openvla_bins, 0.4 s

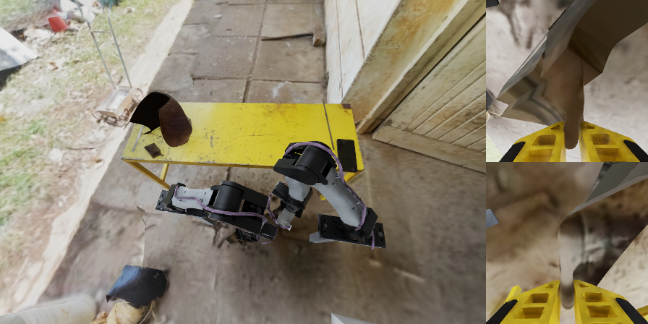R 214 233 878, -1 47 88, -87 -43 22, 9. L 11 347 846, -9 60 80, 99 17 -1, 9. Camera 707, -8 -44 -90

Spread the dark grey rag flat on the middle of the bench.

130 120 116 129 131 134 0 127 115 119 132 131 134 0
